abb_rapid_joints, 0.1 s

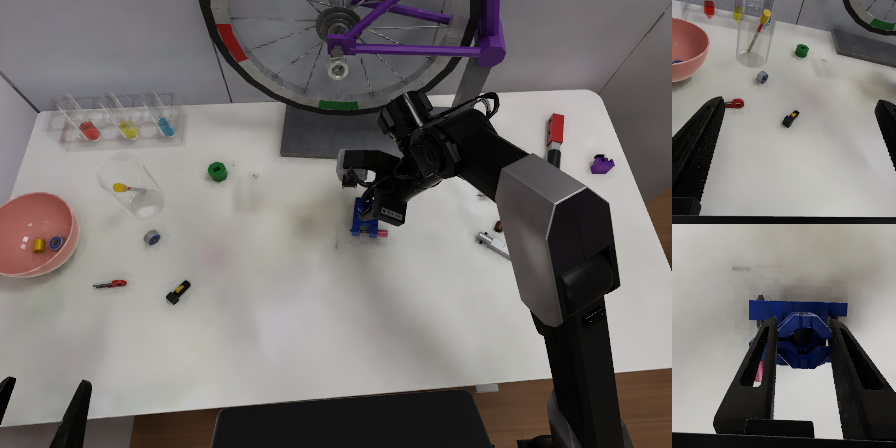R joints 25 134 -114 50 21 -51, 406 -76 66, 8 47 -88, 98 -19 -1, 30. L joints -8 14 -15 6 1 -12, 134 317 202, 98 -13 -13, -10 -97 22, 98. Camera 87 -3 696, 42 -3 -91, -7 -100 0
T_ROB_R: MoveAbsJ [25.0,133.6,-113.7,49.8,21.4,-50.9], vmax, fine, tool0;
T_ROB_R: g_MoveTo 29.9;
T_ROB_L: MoveAbsJ [-8.4,14.0,-15.4,5.7,0.9,-12.5], vmax, fine, tool0;
T_ROB_L: g_MoveTo 98.0;

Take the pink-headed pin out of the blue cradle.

T_ROB_R: MoveAbsJ [30.8,124.2,-103.1,39.7,14.0,-57.4], vmax, fine, tool0;
T_ROB_R: g_MoveTo 0.0;
T_ROB_L: MoveAbsJ [-8.4,31.3,-34.7,15.6,-8.6,-24.6], vmax, fine, tool0;
T_ROB_L: g_MoveTo 95.4;
